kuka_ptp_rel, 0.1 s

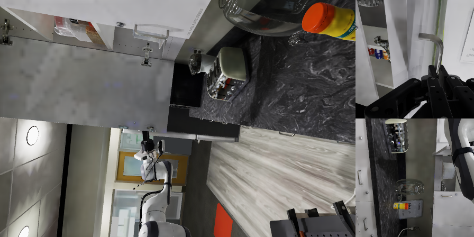R joints -100 -68 98 -57 -37 105 87, 679 342 585, 59 -78 23, 80 60 0, 9. Camera 133 -606 569, 53 83 -15, 1 -19 -98

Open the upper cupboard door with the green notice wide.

PTP_REL {A1 0.37, A2 0.07, A3 -0.04, A4 -0.44, A5 -0.03, A6 0.17, A7 0.29}
GRIP(21.5)
